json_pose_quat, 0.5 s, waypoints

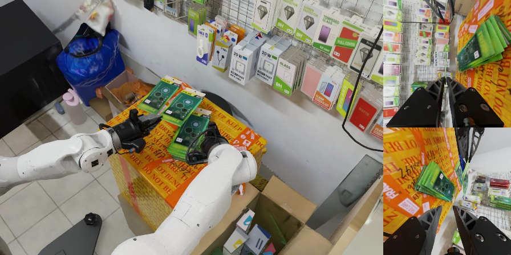R 652 -139 113, 40 69 -60, 29 53 80, 27. L 593 33 114, 98 -7 -18, -19 -7 -98, 4. Camera 191 -552 959, 42 45 -79, 73 -68 0
{"right": {"position": [0.652, -0.139, 0.113], "rotation": [0.116, 0.227, 0.866, 0.429], "gripper": 0.027}, "left": {"position": [0.593, 0.033, 0.114], "rotation": [0.416, -0.548, 0.539, -0.486], "gripper": 0.004}}

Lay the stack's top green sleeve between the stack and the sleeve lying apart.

{"right": {"rotation": [0.116, 0.227, 0.867, 0.429], "gripper": 0.026}, "left": {"position": [0.612, 0.108, 0.102], "rotation": [0.360, -0.568, 0.569, -0.473], "gripper": 0.000}}
